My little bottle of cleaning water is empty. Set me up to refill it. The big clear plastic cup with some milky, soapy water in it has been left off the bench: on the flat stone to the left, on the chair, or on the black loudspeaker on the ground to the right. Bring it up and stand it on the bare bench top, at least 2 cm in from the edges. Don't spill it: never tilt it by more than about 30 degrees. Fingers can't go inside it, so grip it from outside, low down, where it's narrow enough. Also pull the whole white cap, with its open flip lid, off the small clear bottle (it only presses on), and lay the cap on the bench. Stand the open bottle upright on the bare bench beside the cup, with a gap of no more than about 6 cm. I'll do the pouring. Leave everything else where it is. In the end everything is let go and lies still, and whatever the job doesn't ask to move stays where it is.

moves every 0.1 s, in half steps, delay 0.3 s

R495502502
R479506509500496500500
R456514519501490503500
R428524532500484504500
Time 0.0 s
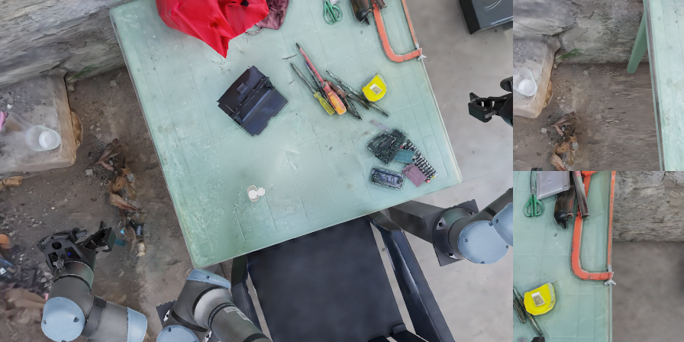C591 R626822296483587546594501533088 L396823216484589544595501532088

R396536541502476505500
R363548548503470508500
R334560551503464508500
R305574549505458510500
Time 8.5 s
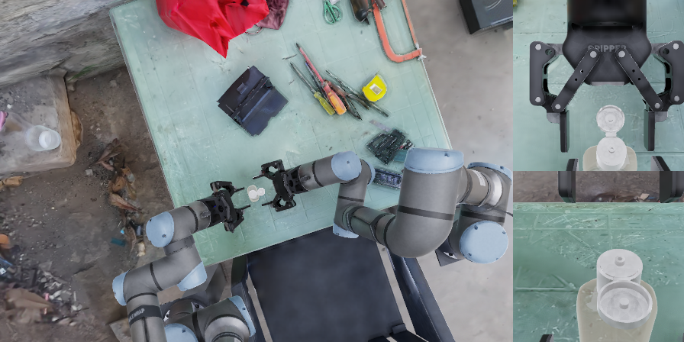C591 R493913232422558475469500595079 L486893230561576521532500405048

R488512493 L504504501
R491510495 L504502501
R491510495
R491508496
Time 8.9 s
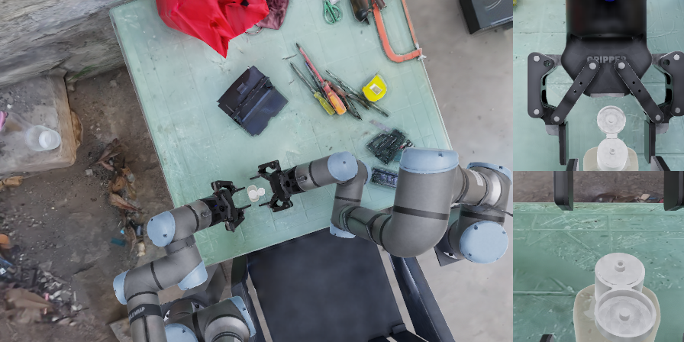C591 R490914232422557474469500595079 L486894230561576521532500405048

R491508496
R493506497
R493506497
R493506497
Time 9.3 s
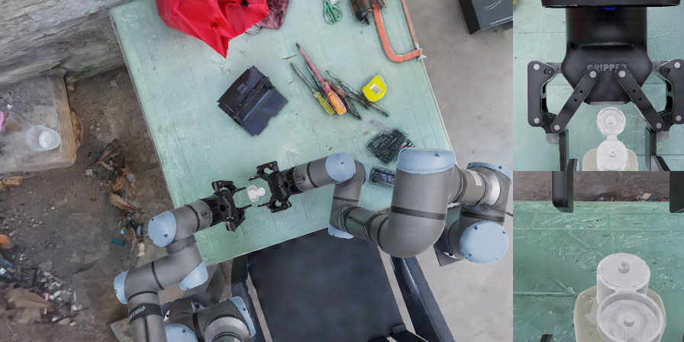C591 R489915231422558474468500595079 L487894230561576521532500405048

R493508497
R493508497
R493508497
R493506497
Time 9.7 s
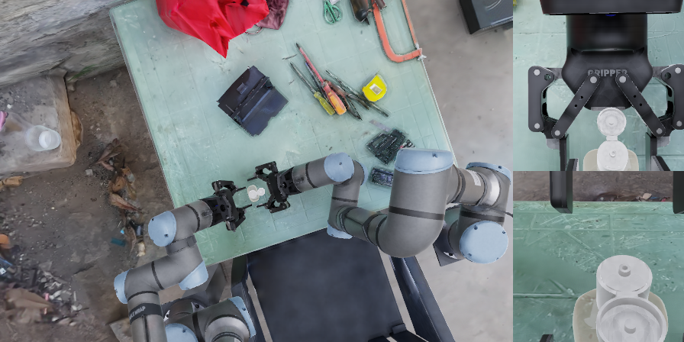C591 R488916231422558474468500595079 L487894230561576521532500405048

R493506497
R493506497
R493506497
R494506498
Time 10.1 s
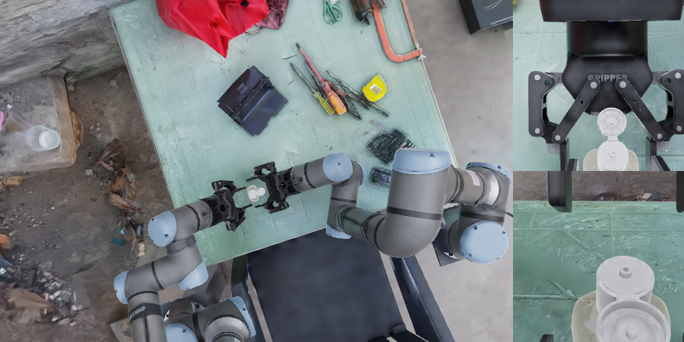C591 R488917230422558474468500595079 L487894230561576521532500405048

R496504499
R498504499
hold
hold
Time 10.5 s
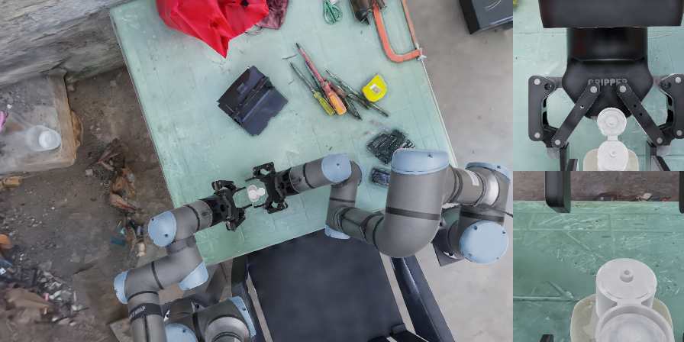C591 R487917230422558474468500595079 L487894230561576521532500405048

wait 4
R500500500500500500460 L506510502
R500500500500500500460 L513518505
R500500500500500500460 L515520506
L518524505
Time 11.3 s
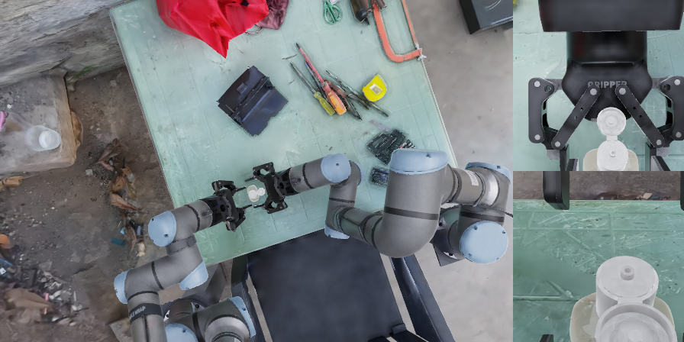C591 R487918230422558474468500595079 L487894230561577521532500405048

R500500500500500500460 L519524505
R500500500500500500460 L519524505
R500500500500500500460 L519524505
R500500500500500500460 L519522505
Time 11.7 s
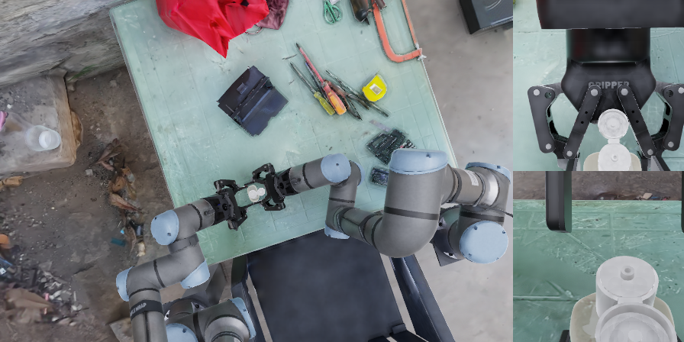C591 R487918230422558474468500595052 L488896231561577521532500405048

R500500500500500500460 L519522505
L516516504
L509512504
L506508502
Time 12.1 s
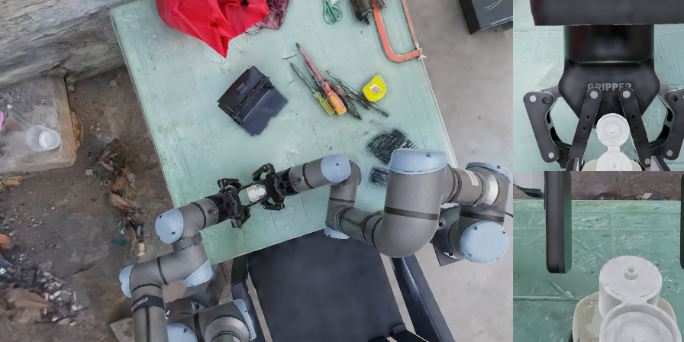C591 R487918230422558474468500595047 L490899231561577521532500405048

L504504501500500500460
L502502501500500500460
L503502499500500500460
hold
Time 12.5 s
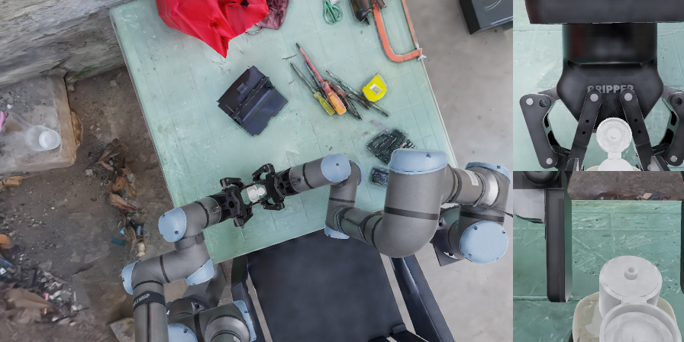C591 R487918230422558474468500595047 L492901232561577521532500405048

L501500498500500500467
L500500500500500500478
L500500500500500500478
L500500500500500500478
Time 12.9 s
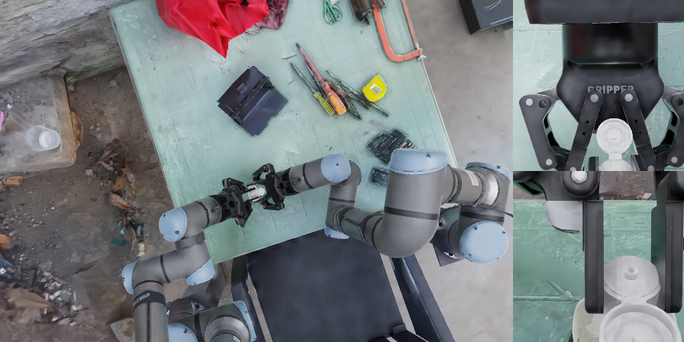C591 R487918230422558474468500595047 L492901232561577521532500405023

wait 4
L500494500
L500490500
L501484498
L500480500
L499482502
L499480502
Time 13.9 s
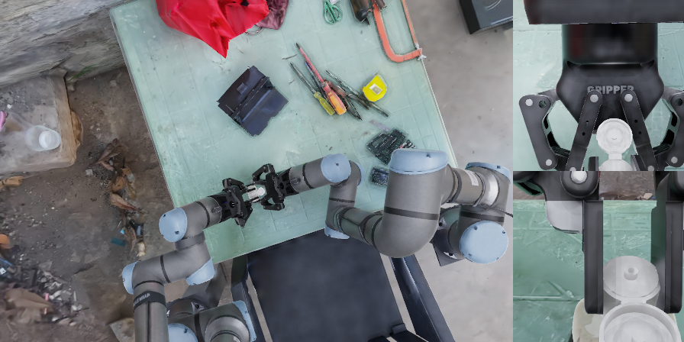C591 R487918230423558474468500595047 L492901232561577521532500405023

L499482502
L499484502
L499484502
L499486502
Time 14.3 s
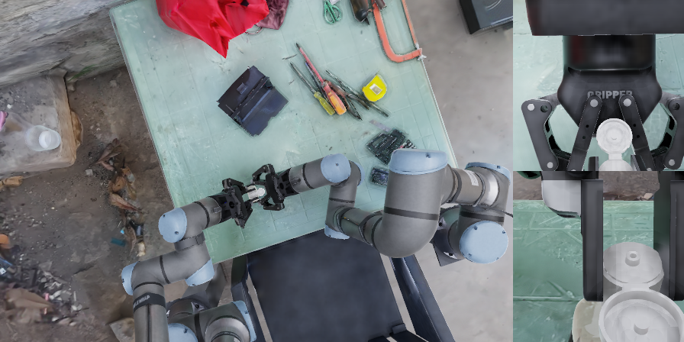C591 R487918230423558474468500595047 L492899232561577521532500405023

L499488502
L499488502
L500488500
L499488502
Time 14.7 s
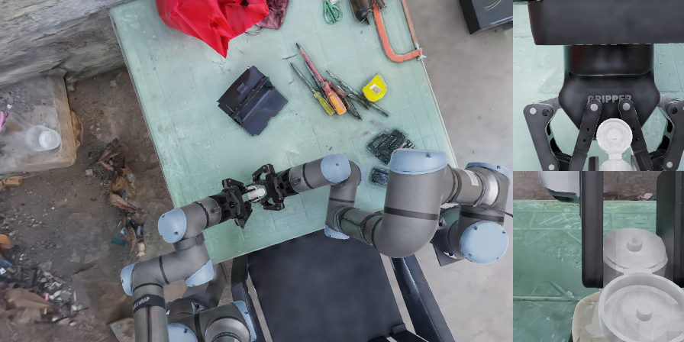C591 R487918230423558474468500595047 L492897232561577521532500405023

L499488502
L499488502
L499488502
L499488502
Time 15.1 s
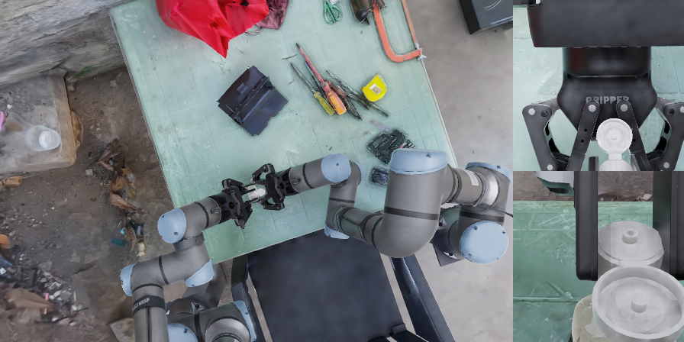C591 R487917230422557474468500595047 L492896231561577521532500405023

L499488502
L499488504
L499488504
L499488504
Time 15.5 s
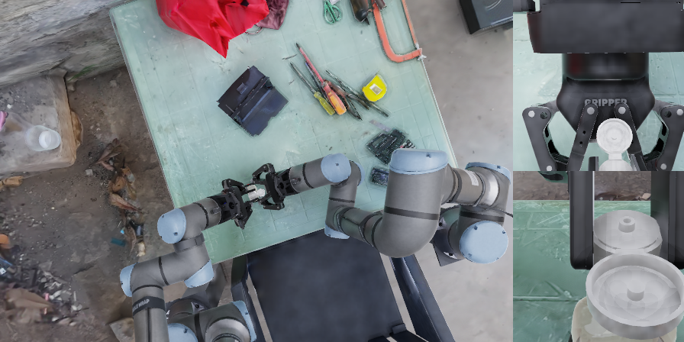C591 R487917230422558474468500595047 L492895231561577521532500405023

L499490504
L499492502
L499494502
L499494502
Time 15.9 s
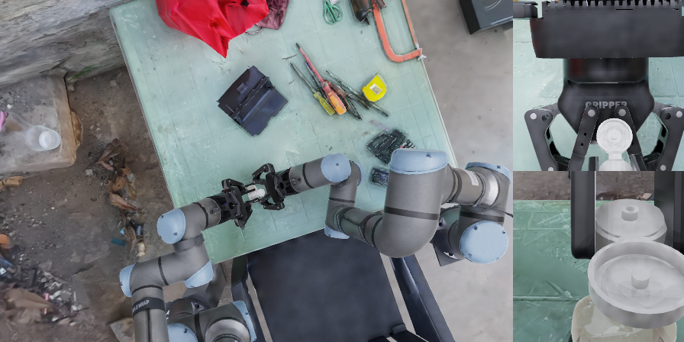C591 R487917230422558474468500595047 L492894231561577521532500405023

L499496502
L499496502
hold
hold
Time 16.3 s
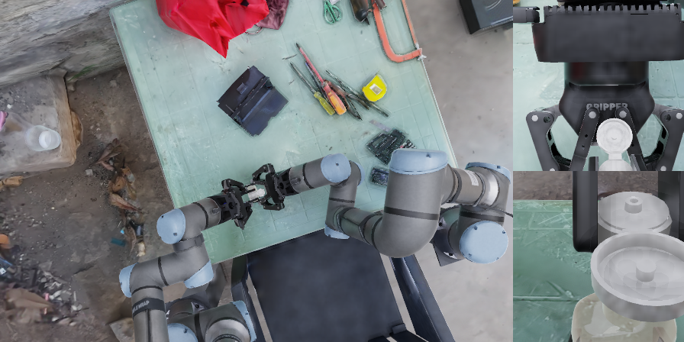C591 R487918230423558474468500595047 L492894231561577521532500405023

hold
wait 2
R500500500500500500518 L493502508
R500500500500500500518 L483504517
R500500500500500500518 L477504521
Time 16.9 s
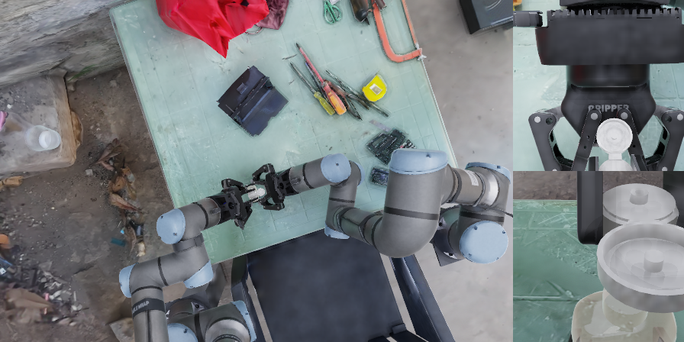C591 R487918230423558474468500595047 L492893232561577521532500405023

R500500500500500500518 L471508525
R500500500500500500518 L468510526
R500500500500500500505 L468512528
L465512529
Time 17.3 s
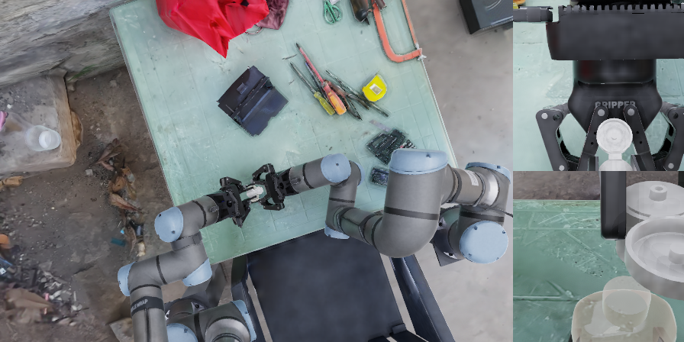C591 R487918230423558474468500595053 L490893233561577521532500405023

L464514531
L464514531
L474512524
L476518523
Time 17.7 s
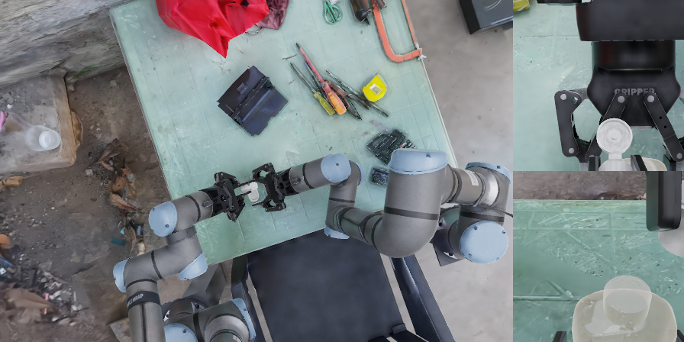C591 R487918230423558474468500595064 L486894237561577521532500405023

L478522519
L477528521
L474532522
L474536522
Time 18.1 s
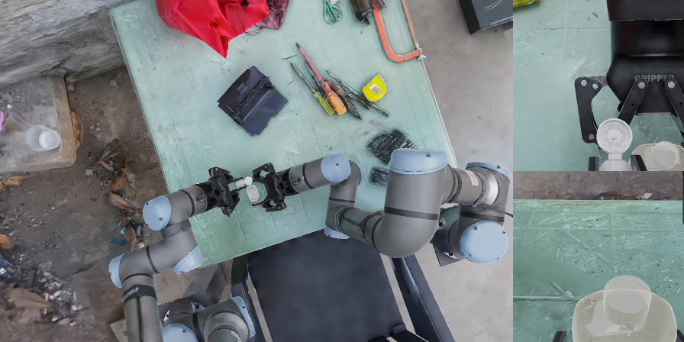C591 R487918230423558474468500595064 L483896240561577521532500405023

L474536522
L474538522
L478532519
R504496501 L480534518
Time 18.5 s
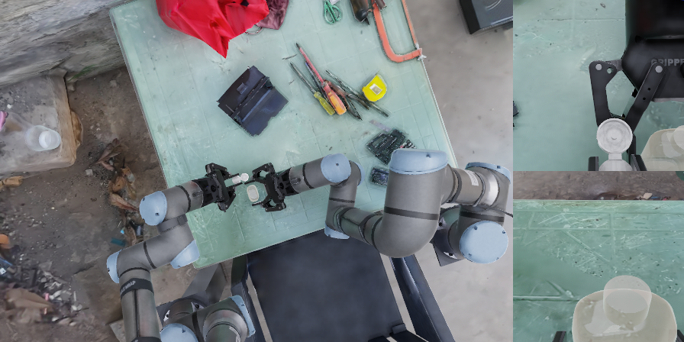C591 R487918230423558474468500595064 L480900242561576521532500405023

R507494503 L481536516
R511492504 L482540514
R513488505 L482542514
R513486505 L482544514
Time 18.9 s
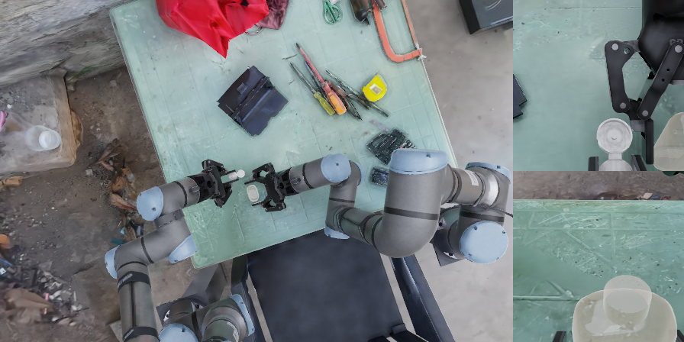C591 R487918230423558474468500595064 L477904245561576521532500405023

R513486505 L484542513
R519482507 L487536510
R524476509 L490532509
R528472511 L491528507
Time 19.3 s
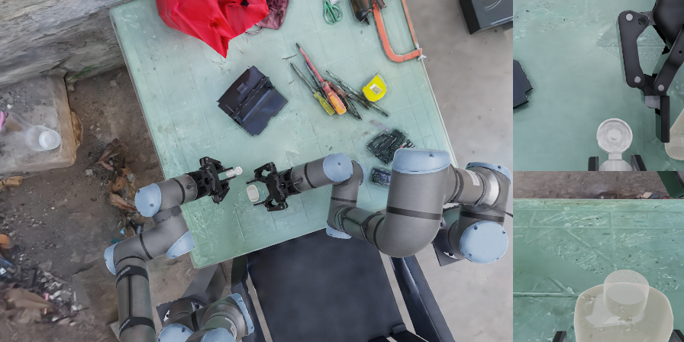C591 R488917231423558474468500595064 L475908247561576521532500405023

R532468510 L493526506
R534468511 L494524504
R534468511 L495520502
R534466511 L495516502
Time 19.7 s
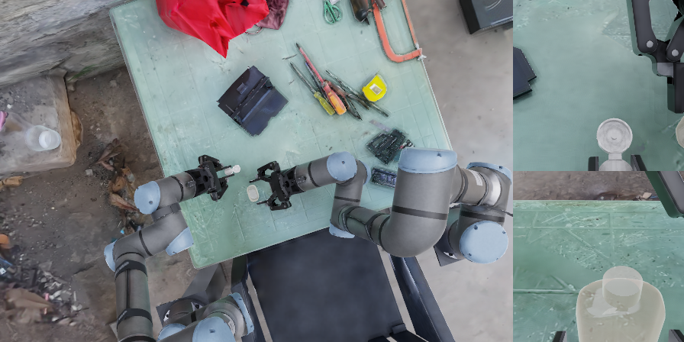C591 R491915231423558474468500595064 L474912248561576521532500405023

R534464511 L497514501
R534464513 L498514499
R534462513 L498512499
R534462513 L498512499
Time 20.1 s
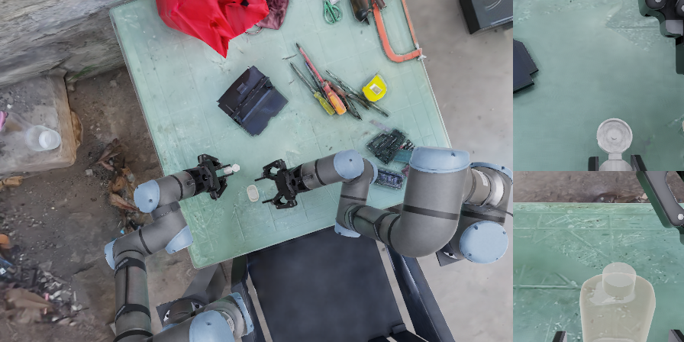C591 R496911233423558474468500595064 L473914249561576521532500405023

R529466509 L498512499
R527468508 L498512499
R525470508 L498512499
R524472509 L501512498
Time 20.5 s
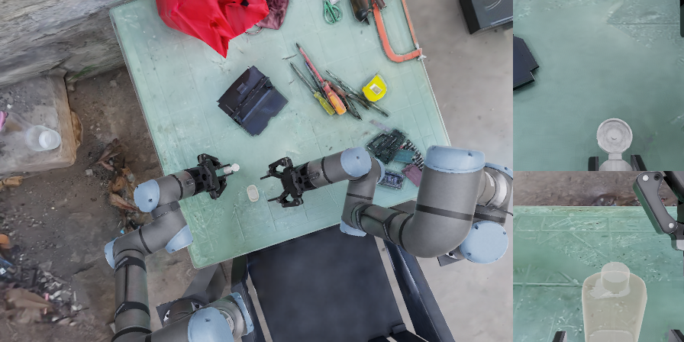C591 R499907234423558474468500595064 L473915249561576521532501405023

R522472509 L501512498
R522474509 L501512498
R519476507 L501510498
R519478507 L501510498
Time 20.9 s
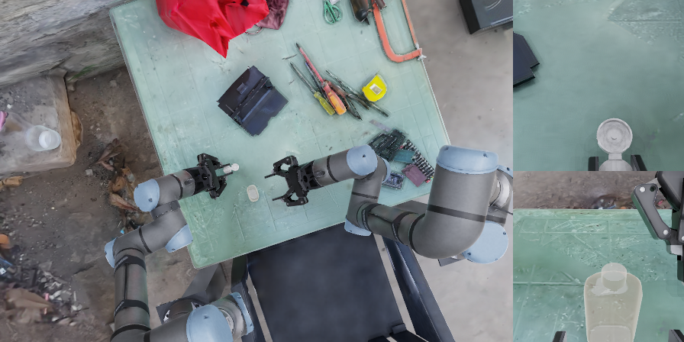C591 R503903235423558474468500595064 L472917249561576521532501405023

R515480506 L501508498
R513484505 L501508498
R512484502 L499508497
R512486502 L499510497
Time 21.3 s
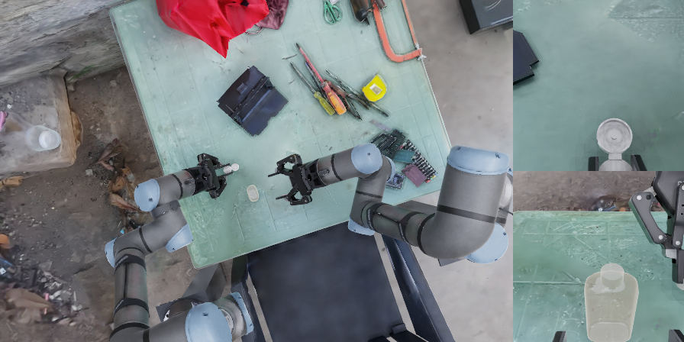C591 R505901236423558474468500595064 L472917249561576521532501405023

R509486504 L499510497
R509488504 L499510497
R509488504 L501510498
R507488503 L501510498
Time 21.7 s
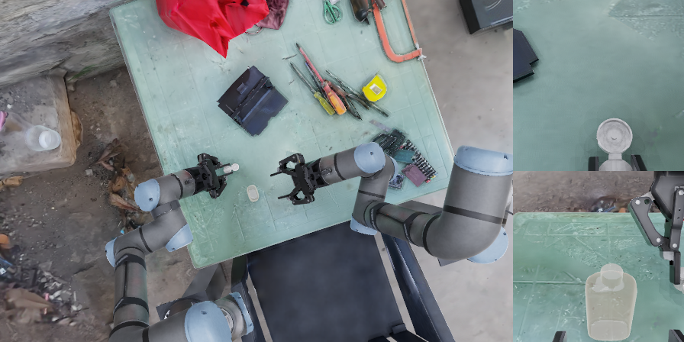C591 R506899237423558474468500595064 L472918249561576521532501405023

R507490503 L501510498
R507490503 L501510498
R506490502 L501508498
R506492502 L501508498
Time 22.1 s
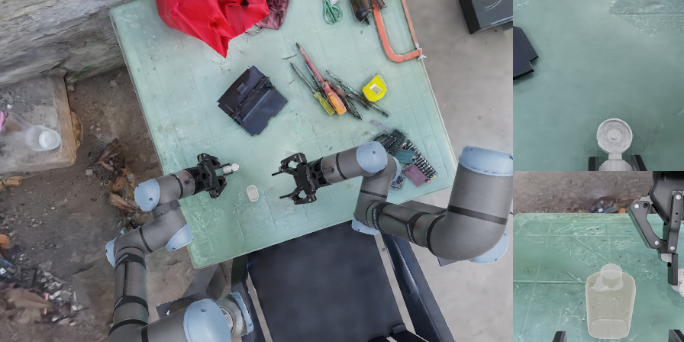C591 R507898237423558474468500595064 L472919249561576521532501405023

R504494501 L501508498
R502496501 L501508498
R502496501 L501510498
L501510498
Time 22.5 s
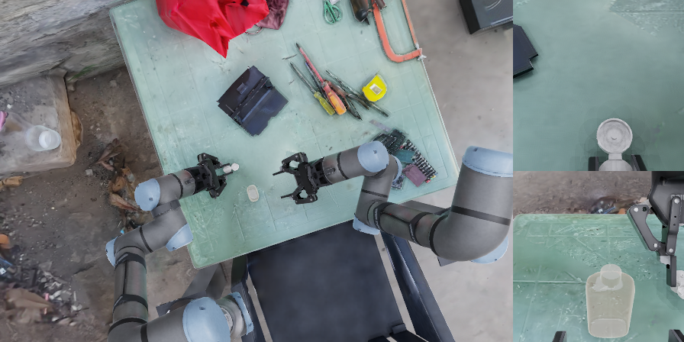C591 R508897237423558474468500595064 L472919249561576521532501405023

L501510498
L501508498
L501508498
L501506498
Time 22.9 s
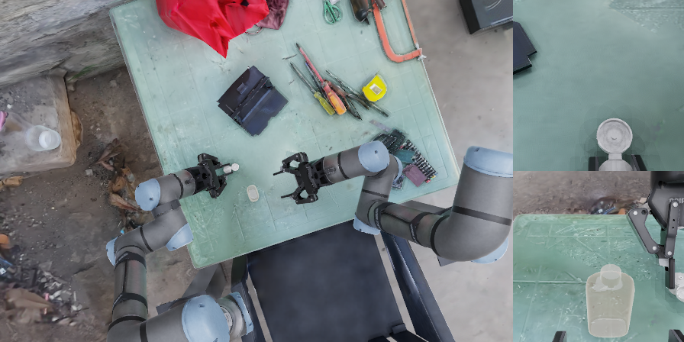C591 R508897237423558474468500595064 L472921249561577521532500405023

L500504500
hold
hold
hold
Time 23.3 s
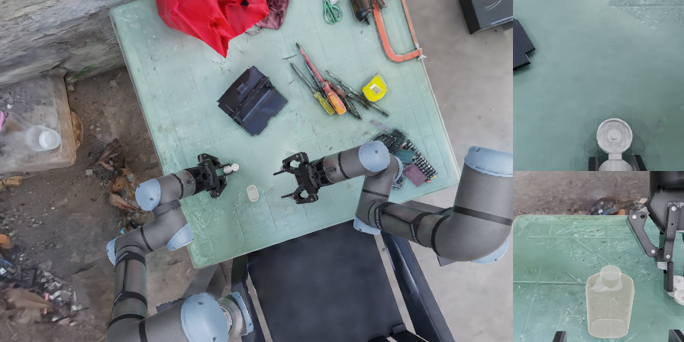C591 R508897237423558474468500595064 L472922249561577521532500405023

L500500500500500500523
L500500500500500500523
L500500500500500500523
L500500500500500500523
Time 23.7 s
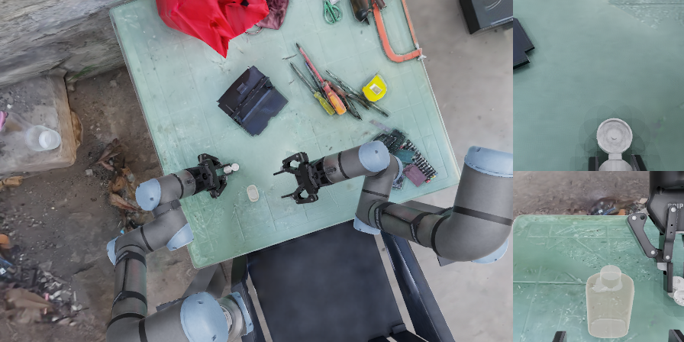C591 R508897237423558474468500595064 L472922249561577521532500405023

L500500500500500500516
hold
hold
hold
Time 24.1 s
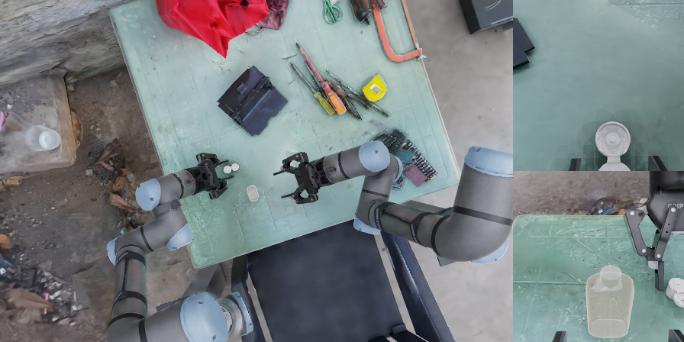C591 R508897237423558474468500595064 L472922249561577521532500405045

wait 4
L498488499
L496476499
L496466499
L494458500
L494454500
L492452499
L492450499
